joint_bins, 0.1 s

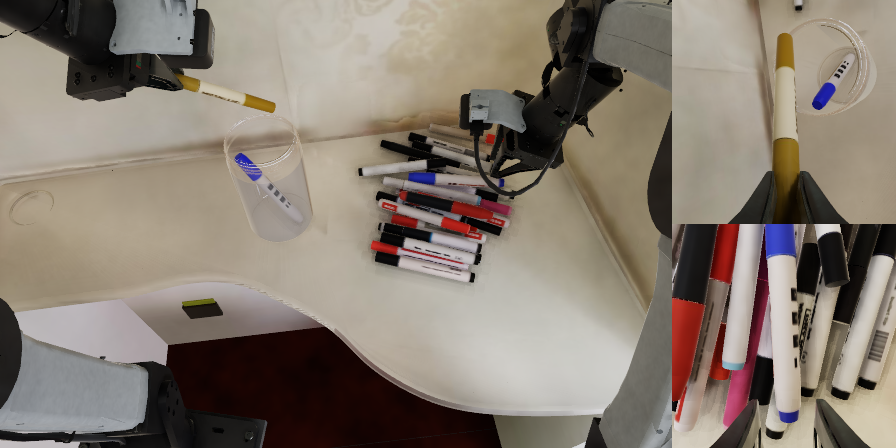R joints 4 121 95 -59 -20 -86, 416 -140 73, 6 35 -93, 100 1 6, 27. L joints 12 80 93 -78 21 96, 302 236 294, 45 -27 -85, -89 -10 -44, 13. Camera -57 -6 600, 54 13 -83, 15 -99 -6

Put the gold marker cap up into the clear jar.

128 131 131 126 128 128 73 129 127 128 128 127 128 0
